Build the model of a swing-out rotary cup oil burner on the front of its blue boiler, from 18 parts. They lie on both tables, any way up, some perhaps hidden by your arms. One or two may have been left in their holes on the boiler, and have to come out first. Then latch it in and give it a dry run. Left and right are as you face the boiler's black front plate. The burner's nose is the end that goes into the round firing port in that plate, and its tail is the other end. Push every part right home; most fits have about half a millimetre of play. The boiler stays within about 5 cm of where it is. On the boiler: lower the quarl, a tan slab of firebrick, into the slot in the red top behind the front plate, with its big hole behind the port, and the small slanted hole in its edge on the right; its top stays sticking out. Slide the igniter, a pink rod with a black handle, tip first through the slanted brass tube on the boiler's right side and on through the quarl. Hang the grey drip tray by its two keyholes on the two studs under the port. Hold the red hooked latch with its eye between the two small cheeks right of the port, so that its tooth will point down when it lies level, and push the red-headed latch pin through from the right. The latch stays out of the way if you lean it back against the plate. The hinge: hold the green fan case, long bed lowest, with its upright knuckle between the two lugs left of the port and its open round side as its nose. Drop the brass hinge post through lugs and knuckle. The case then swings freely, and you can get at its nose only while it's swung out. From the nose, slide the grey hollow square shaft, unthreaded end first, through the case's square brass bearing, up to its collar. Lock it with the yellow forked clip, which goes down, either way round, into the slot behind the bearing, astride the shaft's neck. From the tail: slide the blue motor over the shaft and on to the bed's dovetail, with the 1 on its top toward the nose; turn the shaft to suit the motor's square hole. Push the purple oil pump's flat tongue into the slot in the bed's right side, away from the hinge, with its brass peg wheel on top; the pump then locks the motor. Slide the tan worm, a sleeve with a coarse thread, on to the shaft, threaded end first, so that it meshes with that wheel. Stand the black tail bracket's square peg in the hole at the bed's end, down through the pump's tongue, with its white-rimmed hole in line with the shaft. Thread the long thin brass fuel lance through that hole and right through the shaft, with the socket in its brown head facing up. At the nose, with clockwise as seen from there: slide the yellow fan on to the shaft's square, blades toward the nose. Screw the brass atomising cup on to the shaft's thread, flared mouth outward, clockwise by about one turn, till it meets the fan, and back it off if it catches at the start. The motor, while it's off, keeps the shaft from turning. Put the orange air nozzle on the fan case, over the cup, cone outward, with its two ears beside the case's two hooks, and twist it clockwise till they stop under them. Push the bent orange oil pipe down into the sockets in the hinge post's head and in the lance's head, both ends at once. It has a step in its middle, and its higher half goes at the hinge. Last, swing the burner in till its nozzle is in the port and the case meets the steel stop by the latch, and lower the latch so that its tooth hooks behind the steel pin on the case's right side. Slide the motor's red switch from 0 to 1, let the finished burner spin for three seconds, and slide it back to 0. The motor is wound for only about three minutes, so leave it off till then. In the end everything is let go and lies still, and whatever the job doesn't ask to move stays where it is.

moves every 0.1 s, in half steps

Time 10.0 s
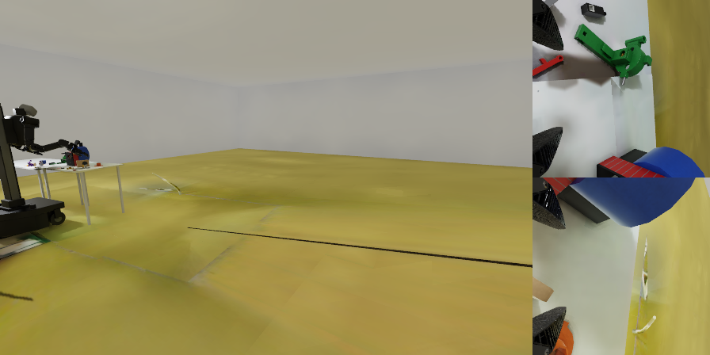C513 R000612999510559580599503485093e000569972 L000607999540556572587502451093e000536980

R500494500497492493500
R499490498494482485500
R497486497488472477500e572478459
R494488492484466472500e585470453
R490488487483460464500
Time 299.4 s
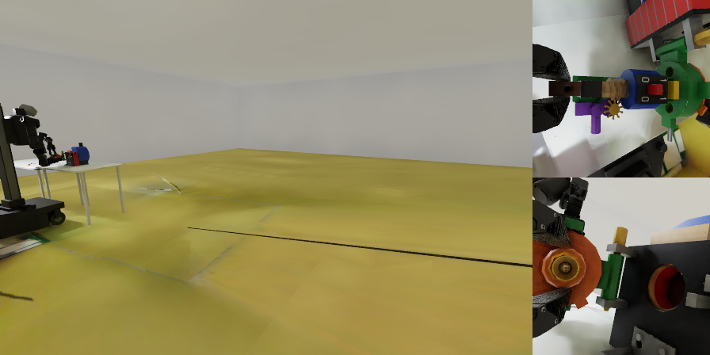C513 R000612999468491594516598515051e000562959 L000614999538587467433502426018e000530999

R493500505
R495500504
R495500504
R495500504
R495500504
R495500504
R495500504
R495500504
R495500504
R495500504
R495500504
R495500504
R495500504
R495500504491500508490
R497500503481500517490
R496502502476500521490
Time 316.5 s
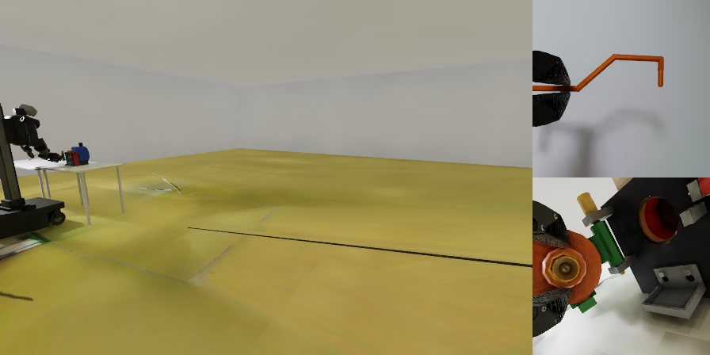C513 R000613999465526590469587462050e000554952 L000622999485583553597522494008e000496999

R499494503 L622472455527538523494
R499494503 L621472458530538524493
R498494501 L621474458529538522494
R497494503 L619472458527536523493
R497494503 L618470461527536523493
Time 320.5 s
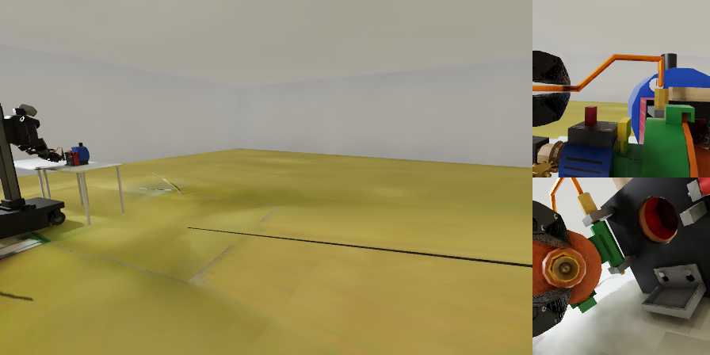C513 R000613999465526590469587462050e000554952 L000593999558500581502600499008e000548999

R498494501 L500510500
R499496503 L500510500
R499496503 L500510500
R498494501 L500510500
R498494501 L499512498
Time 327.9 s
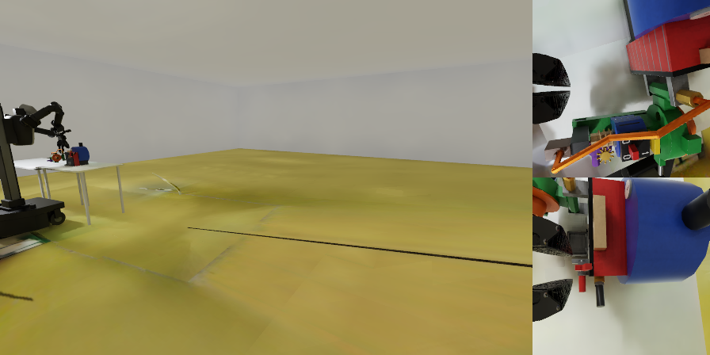C513 R000582999511594532588506453028e000459999 L000605999516593467431487429003e000515999

R501494523495500487500 L475586478467506520500
R505500511498500494500 L477572477478506516500
R506500508e514518496 L482562477485504511500
R508500503e519524490 L489542483490504507500
R506500504 L491530489493502505500
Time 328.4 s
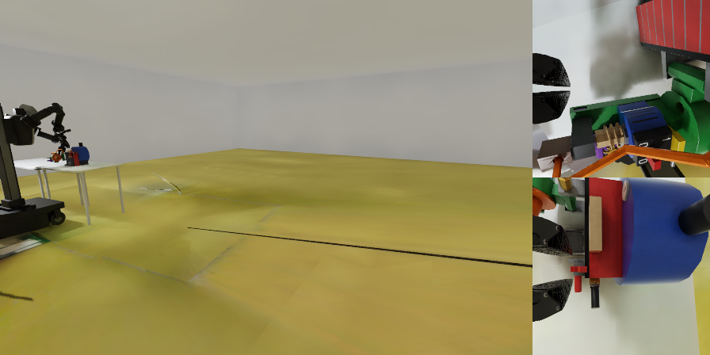C513 R000582999515594530589501454028e000462999 L000622999503585448431464437003e000526999

R506500504 L498514494
R506500504 L501506497
R506500504
R508500503
R508500503
R508498503
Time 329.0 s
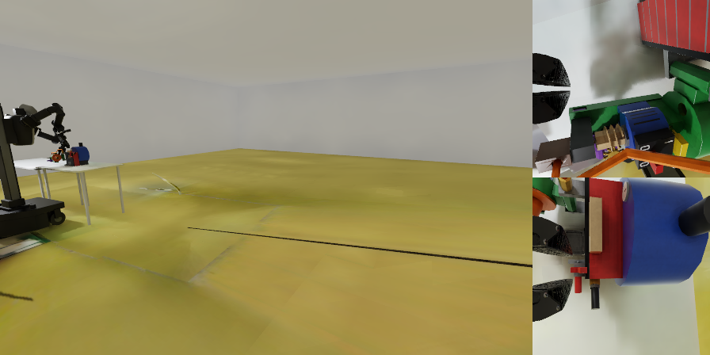C513 R000582999515594530589501454028e000462999 L000623999502585447431463437003e000527999

R508498503
R508500503
R508500503
R508500503
R508500503
R508500503
R506500504
R505500502
hold
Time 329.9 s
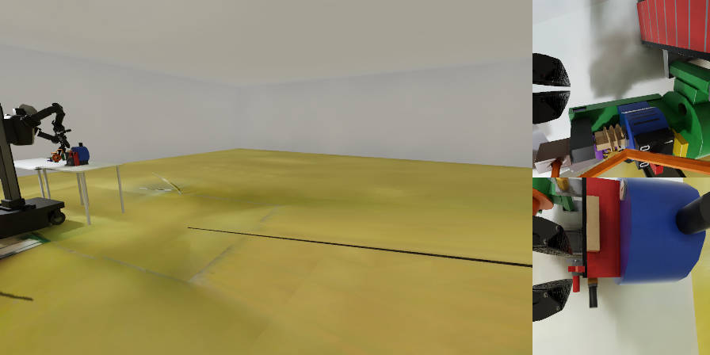C513 R000582999516594530588500453028e000462999 L000623999502585447431463438003e000527999

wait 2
L494508485500496500500
L489516470500490500500
L483518459498488501500
L483518459498490501500
L487510469497494499500
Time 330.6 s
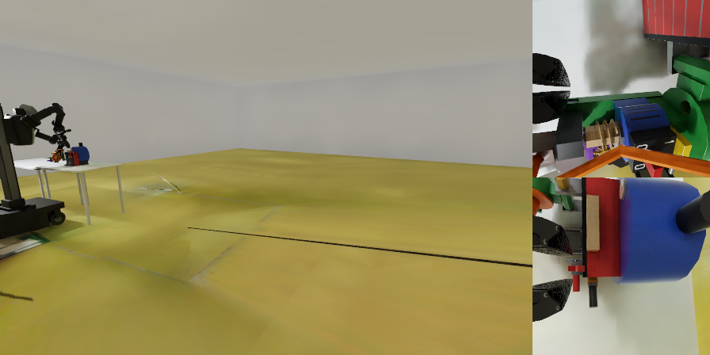C513 R000582999516594530588500453028e000462999 L000627999506585448436463432003e000527999

L488502477
L490500476496492500500
L489500468494486500500
L488500457493480499500
L488498451490478498500
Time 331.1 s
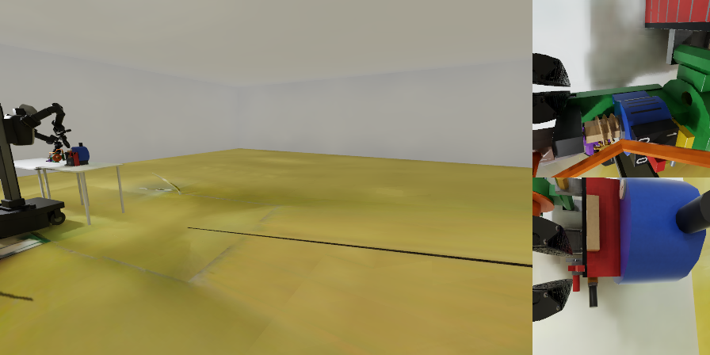C513 R000582999516594530588500453028e000462999 L000628999513583446445461427003e000527999

L489496437488472497500
L492498430488468497500
L499498425487468495500
L505498424487468495500
L510496426489466494500e441520464
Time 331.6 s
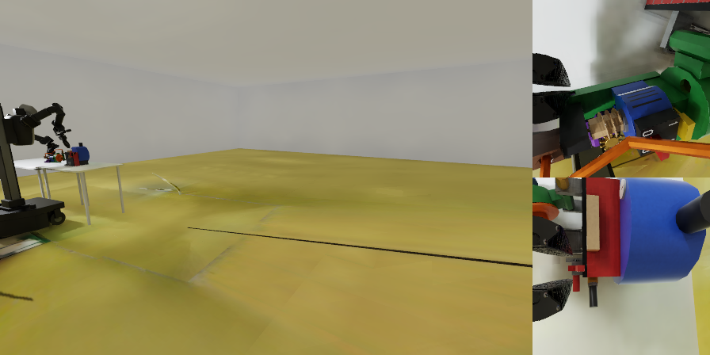C513 R000582999516594530588500453028e000462999 L000628999533577445466455417003e000529999

L515496428488466492500e444522461
L524496429487466490500
L528498432488468492500
L533496434490468491500
L539496438490466491500
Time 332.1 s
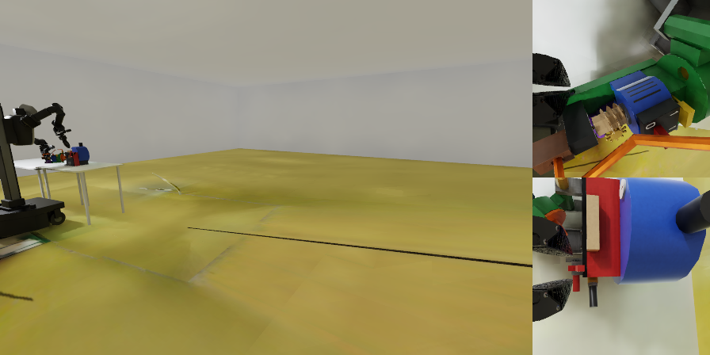C513 R000582999516594530588500453028e000462999 L000628999555569452490449415003e000534999

L543496443489468489500
L546498446491468489500
L551498450492466491500
L551498452492468491500
L534498468494482492500e495528467
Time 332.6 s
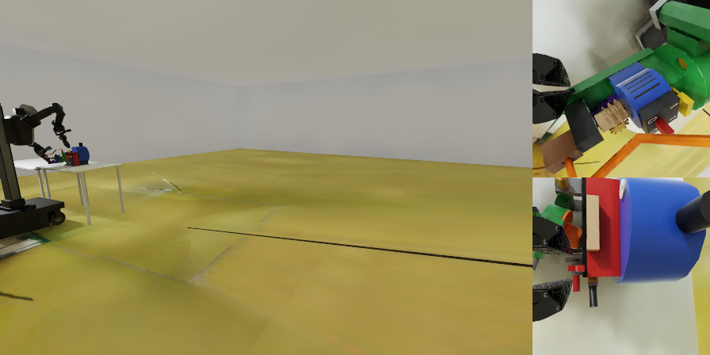C513 R000582999516594530588500453028e000462999 L000628999572561467509445417003e000539999

L530498474495486493500e498526468
L536496487497482493500
L532494482495486493500
L524496485496488495500
L525496492498488496500
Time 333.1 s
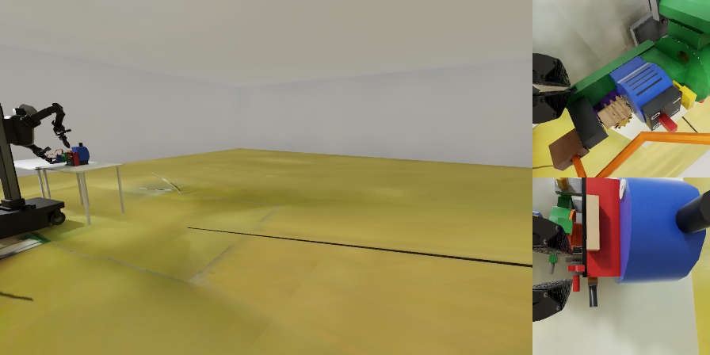C513 R000582999516594530588500453028e000462999 L000628999578557475516442420003e000545999

L522498491498490496500
L514496492498494496500
L510498493498494496500
L514498496498494496500
L516498496498494496500
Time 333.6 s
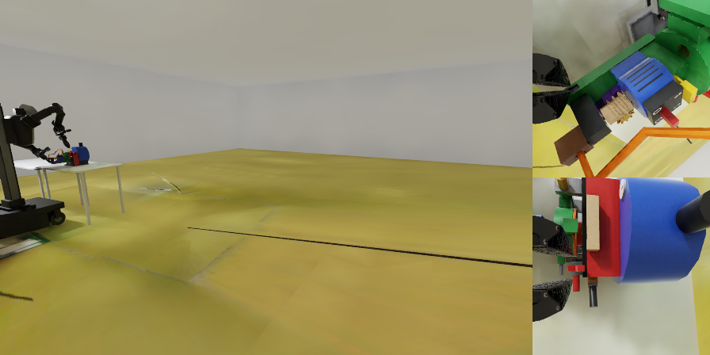C513 R000582999516594530588500453028e000462999 L000627999582554480520441422003e000547999

L513500499499494498500
L510500498499494498500
L510498498
L507496497
L506494498
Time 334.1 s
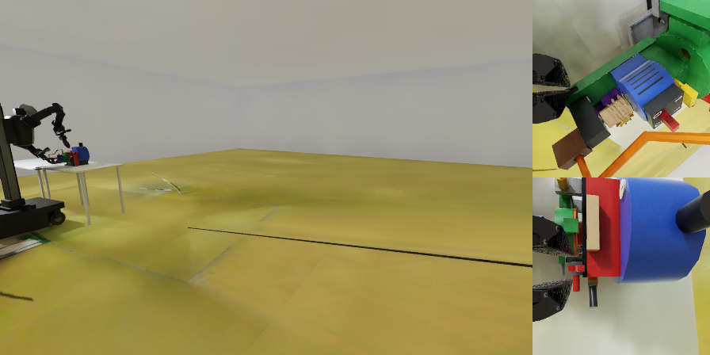C513 R000582999516594530588500453028e000463999 L000628999583554483523441423003e000548999

L506494498
L506494498
L506494498
L506494498
L506494498
L506494498
L506494498
L506494498
L506494498
L506494498
R504522505 L506494498
R508544509 L506494498
R508552508 L506494498
R506546508e507542521 L506494498
R503534507e508536514 L506494498
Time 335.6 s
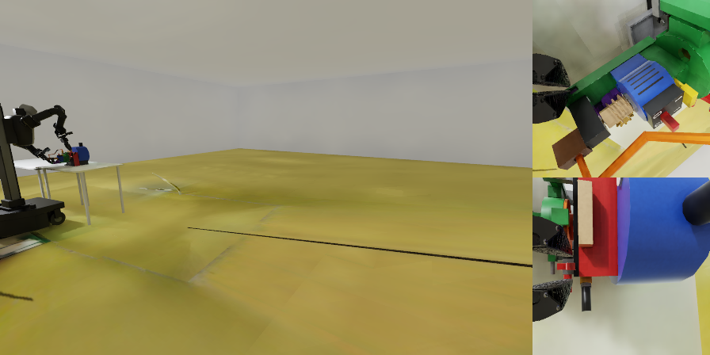C513 R000591999516594530588500453028e000468999 L000628999583554483523441423003e000548999

R500524504 L506494498
R498514505 L506494498
R498508505 L506494498
R497504503500500500495 L506494498
R497502503500500500495 L506494498
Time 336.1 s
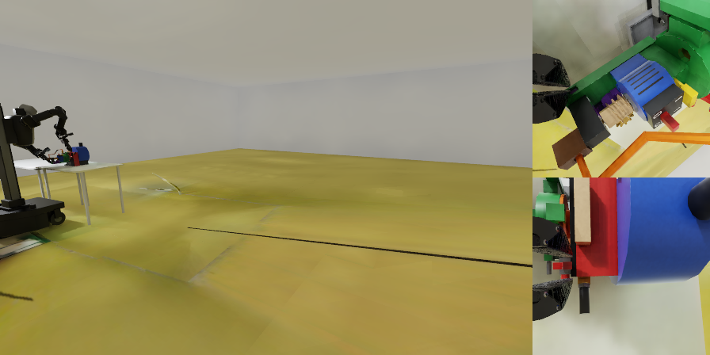C513 R000594999516594530588500452026e000471999 L000628999583554483523441423003e000548999

R496500502500498500495 L506494498
R498500501500498500495 L506494498
R496500502500500500495 L506494498
R497500503500500500495 L506494498
R498500501500500500495 L506494498
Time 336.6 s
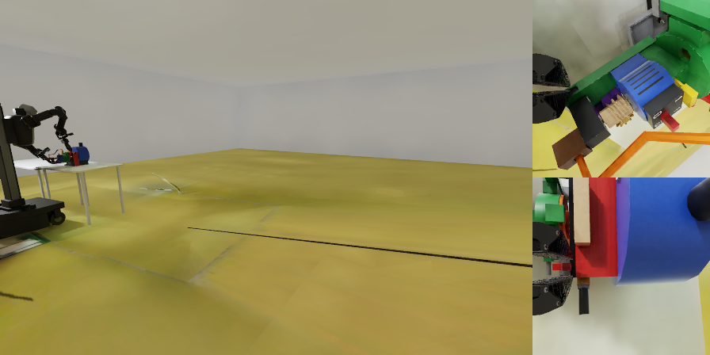C513 R000594999516594530588500452019e000471999 L000628999583554483523441423003e000548999

R497500499500500500495e506508498 L506494498
R497500499500498500495 L506494498
R496502500500498500495 L506494498
R496500502500500500495 L506494498
R496500502500500500495 L506494498
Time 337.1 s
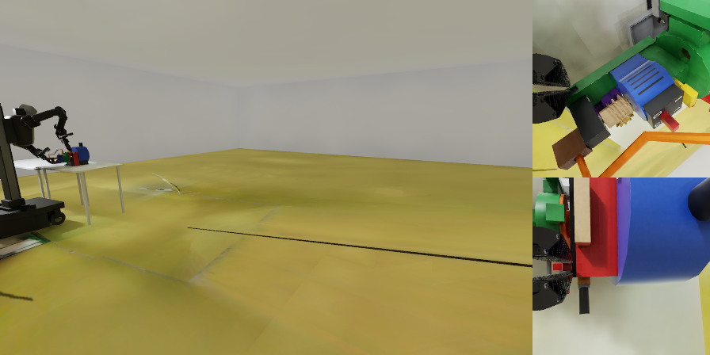C513 R000594999517594529588499452013e000472999 L000628999583554483523441423003e000548999

R498500501500500500495 L506494498
R498502501500500500495 L506494498
R498502501500500500495 L506494498
R498500501500500500495 L506494498
R498500501500500500495 L506494498
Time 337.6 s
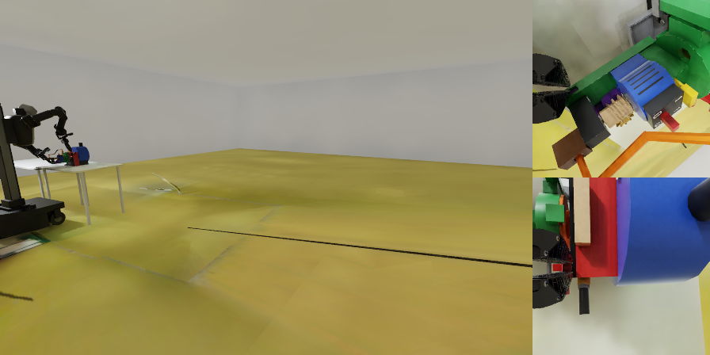C513 R000594999517594529588499452009e000472999 L000628999583554483523441423003e000548999

R493500488500498500508 L506494498
R485498476 L506494498
R480502467 L506494498
R481506465 L506494498
R481510465 L506494498
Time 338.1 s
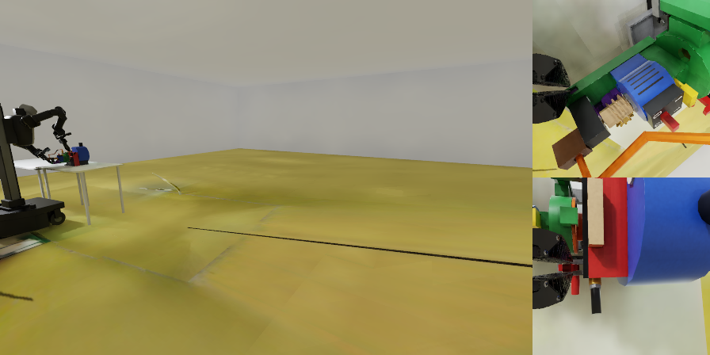C513 R000593999517594531588500453010e000472999 L000628999583554483523441423003e000548999

R479516461 L506494498
R479520461 L506494498
R479522461 L506494498
R483526464e504526505 L506494498
R484528468e505530507 L506494498
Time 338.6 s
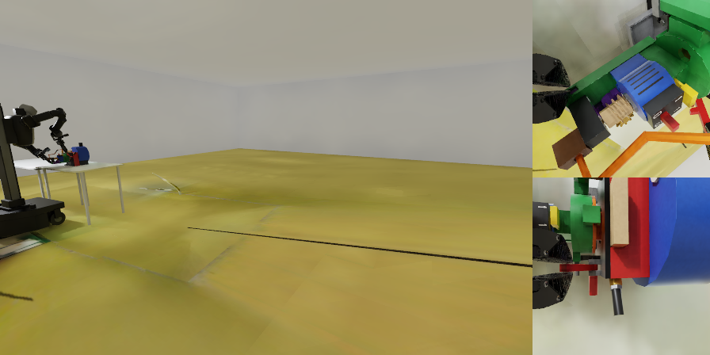C513 R000597999517594531588500453010e000476999 L000628999583554483523441423003e000548999

R485530469 L506494498
R486530473 L506494498
R487534475 L506494498
R489536479 L506494498
R493522483 L506494498
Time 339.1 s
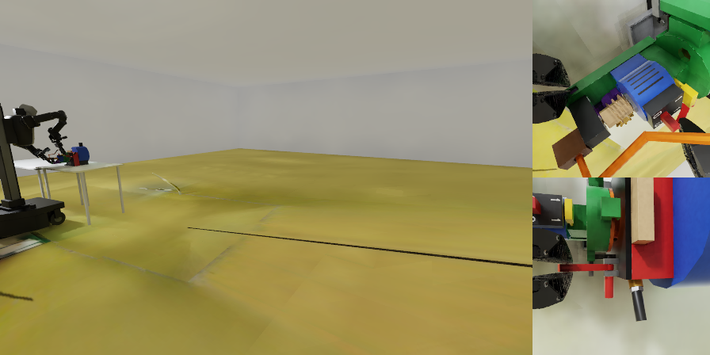C513 R000604999517594530588500453010e000482999 L000628999583554483523441423003e000548999

R495520489 L506494498
R494522492 L506494498
R496524491 L506494498
R497516493 L506494498
R498514494 L506494498
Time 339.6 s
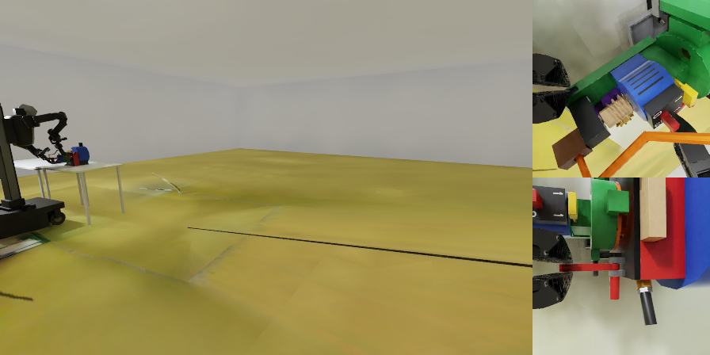C513 R000608999517594530588499453010e000485999 L000628999583554483523441423003e000548999

R497516497 L506494498
R498518496 L506494498
R498516496 L506494498
R498514496 L506494498
R498510496 L506494498
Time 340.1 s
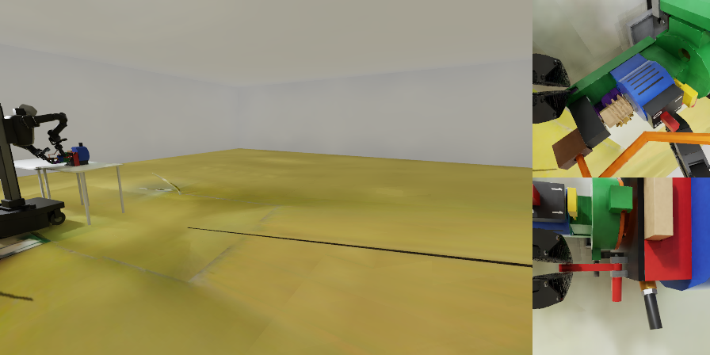C513 R000610999517594530588499453010e000487999 L000628999583554483523441423003e000548999

R498508496 L506494498
R498506496 L506494498
R498506496 L506494498
R498506496 L506494498
R498506496 L506494498
R498504496 L506494498
R498504496 L506494498
R498504496 L506494498
R498504496 L506494498
R498504496 L506494498
R498504496 L506494498
R498504496 L506494498
R499500498500500500490 L506494498
R500498500 L506494498
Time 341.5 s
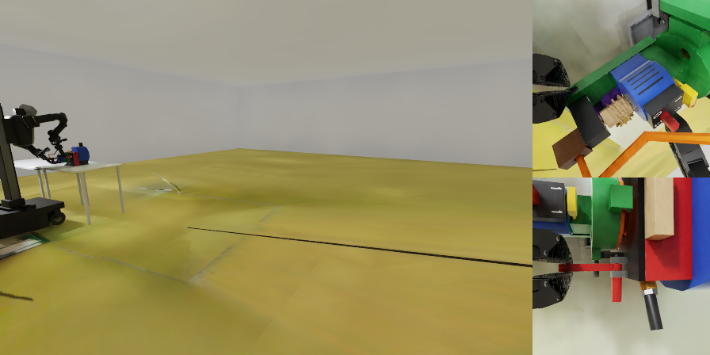C513 R000611999517594530588499453009e000488999 L000628999583554483523441423003e000548999

R500498500500500500514 L506494498
R500498500500500500513 L506494498
R500500500500500500511 L506494498
L506494498
L506494498
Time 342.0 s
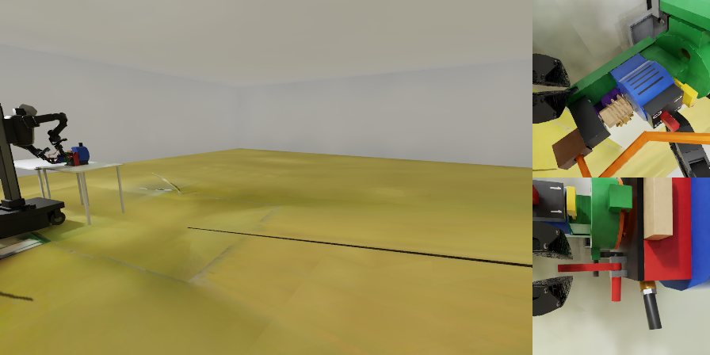C513 R000611999517594530588499453021e000487999 L000628999583554483523441423003e000548999

L506494498
L506494498
L506494498
L506494498
L506494498
R497484493 L488488503
R493466490 L471482508
R493458488 L459482515
R492458491 L455484517
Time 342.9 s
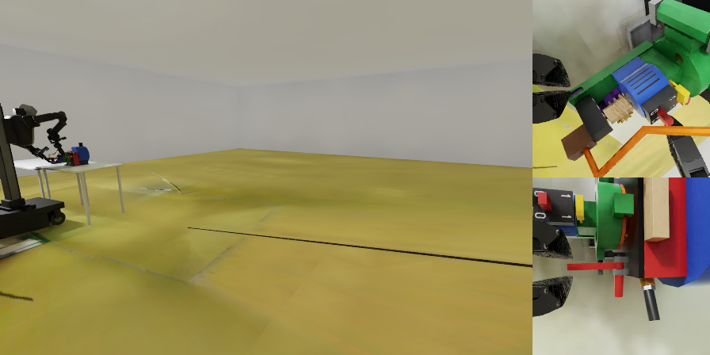C513 R000605999517594530588499453021e000482999 L000625999583553483522440423003e000545999

R489436489496484500500 L473488509
R486412493493468499500 L491494504502500504500
R486382513497460497500
R485370515496456495500e499400420 L499496503
R482364525497454497500e491412421 L497498503
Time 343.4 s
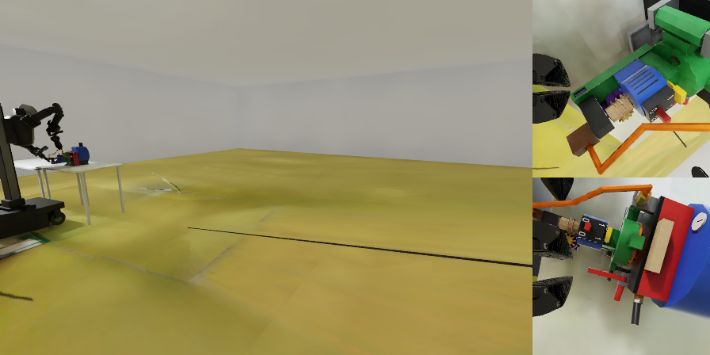C513 R000581999509597524599494484021e000461999 L000623999583554483522441422003e000542999

R483364531497456497500 L497500503
R482370536498452496500 L497500503
R480378535496448495500 L498500505
R476412532493444494500 L498500505
R474440531493440494500 L497500503
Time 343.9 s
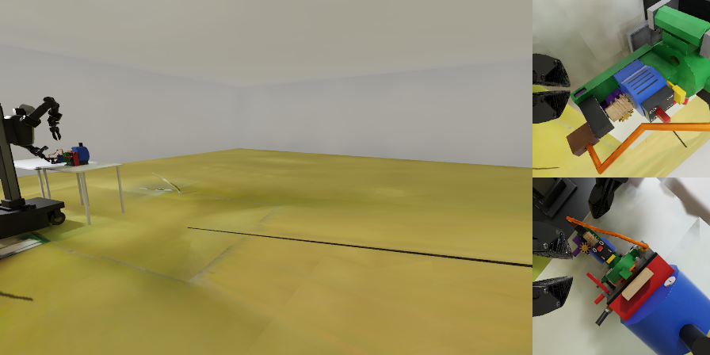C513 R000555999502598518594492533021e000447999 L000623999583554483522441422003e000542999

R474494520490438496500 L497500503
R471532519488440497500
R469578509486442497500
R468604507486442497500
R472612496486452497500
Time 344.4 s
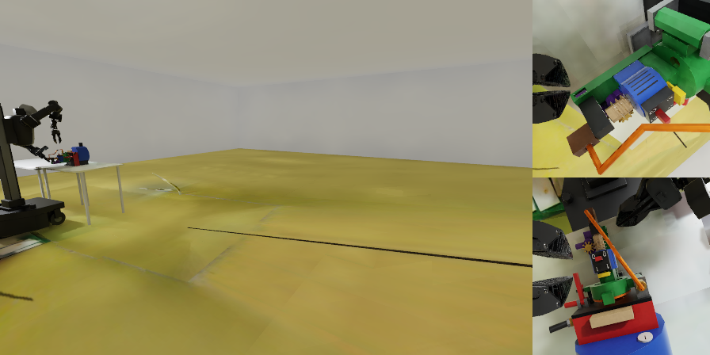C513 R000569999499600508563495577021e000456999 L000623999582554483523441422003e000542999

R477606497490462498500
R483588496493474499500
R489572494494484500500
R495548498496490500500
R497534497496492500500
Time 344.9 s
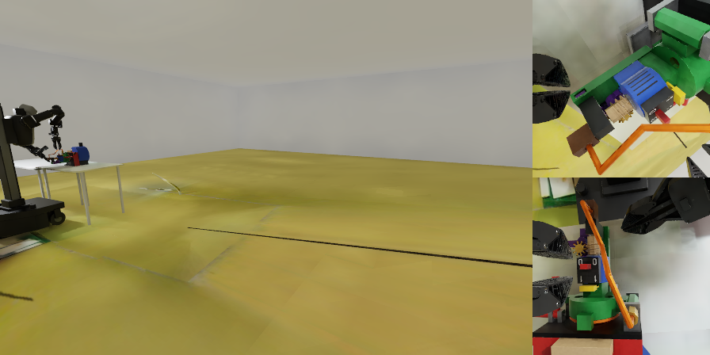C513 R000588999499600502547498588021e000468999 L000623999582554483523441422003e000542999

R496516502
R500506500
hold
hold
R498522501
R496546502
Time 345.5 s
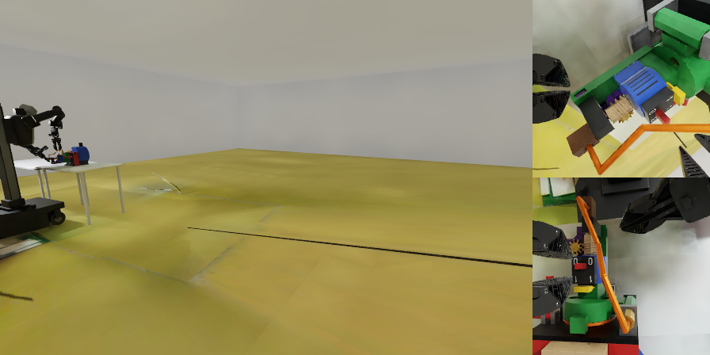C513 R000592999499600502546499589021e000470999 L000623999582554483523441422003e000542999

R499552498
R501544497
R500526500
R500518500e504526505
R499516503e506526504
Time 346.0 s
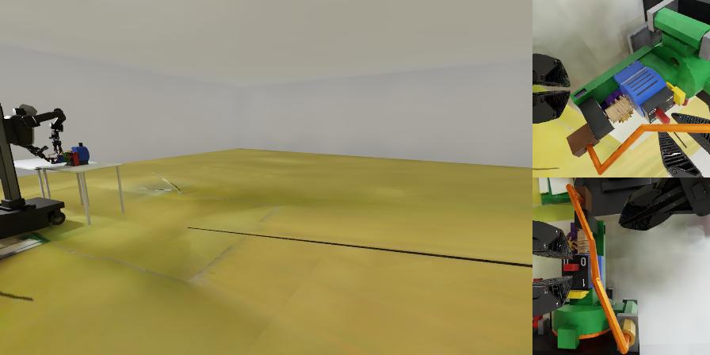C513 R000599999500600502546499589021e000476999 L000623999582554483523441422003e000542999

R498514501
R499508503
R501504502500500500494
R501502502500500500494
R501500502500500500489
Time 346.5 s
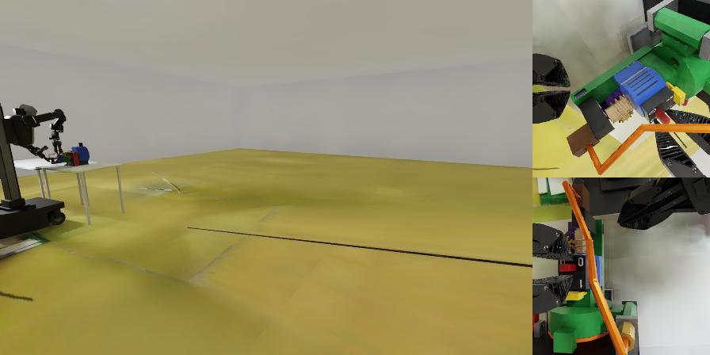C513 R000601999499600501546499589016e000479999 L000623999582554483523441422003e000542999

R500500500500500500490
R500500500500500500492
R501500502500500500494
R501500502500500500495
R500500500500500500495
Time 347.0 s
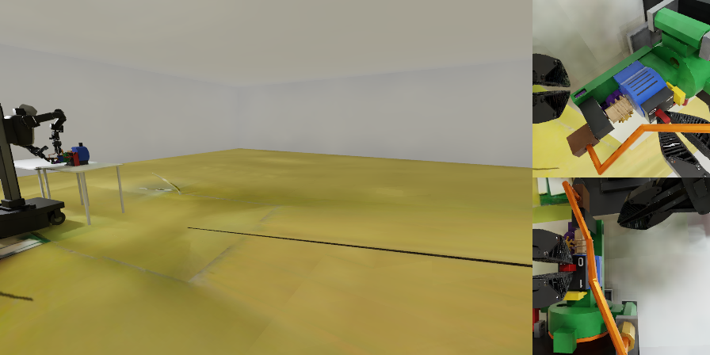C513 R000601999499600501546499589009e000479999 L000623999582554483523441422003e000542999

R500500500500500500495
R502500506500500500504
R504500509
R506500515
R508500518
R506500515e506512498
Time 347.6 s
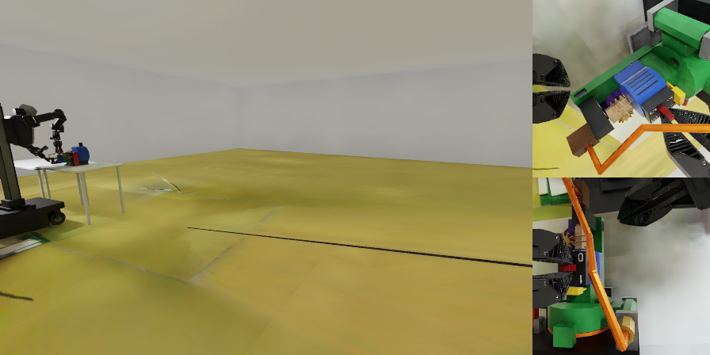C513 R000601999499600501546500589009e000479999 L000623999582554483523441422003e000542999

R505500513e507512497
R506500515
R505500513
R503500507
R502500506
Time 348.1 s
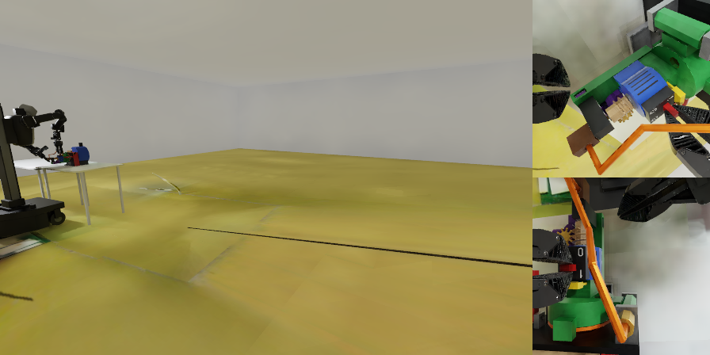C513 R000601999499600501546500589009e000480999 L000623999582554483523441422003e000542999

R502500504502500499514
R500500500502500499513
R497500499502500499511
R496500495
R497500497
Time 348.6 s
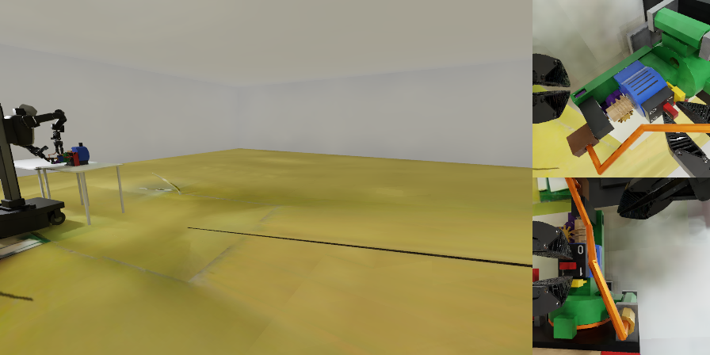C513 R000602999500600502546498589021e000480999 L000623999582554483523441422003e000542999

R497498497
R497498497
Re506508498
Re506508498
hold
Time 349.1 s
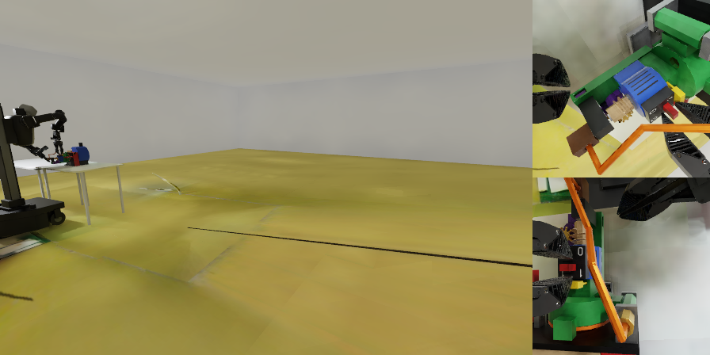C513 R000601999500600502546499589021e000481999 L000623999582554483523441422003e000542999

hold
hold
hold
hold
hold
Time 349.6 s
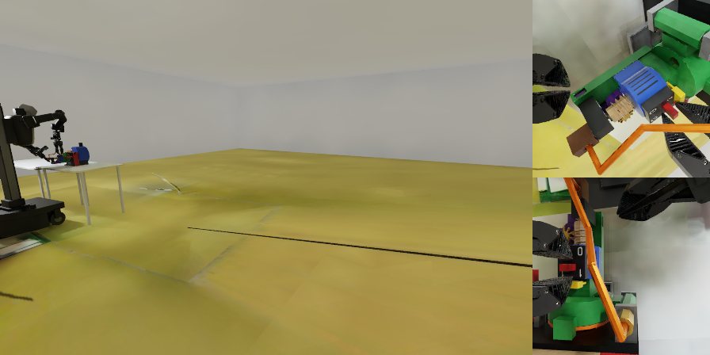C513 R000601999500600502546499589021e000481999 L000623999582554483523441422003e000542999

hold
hold
hold
hold
hold
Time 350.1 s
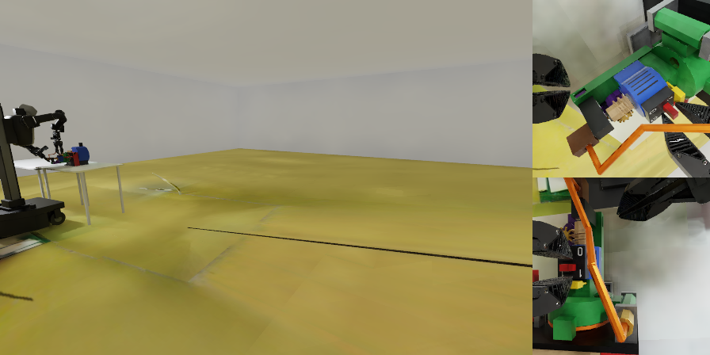C513 R000601999500600502546499589021e000481999 L000623999582554483523441422003e000542999

hold
hold
hold
hold
hold
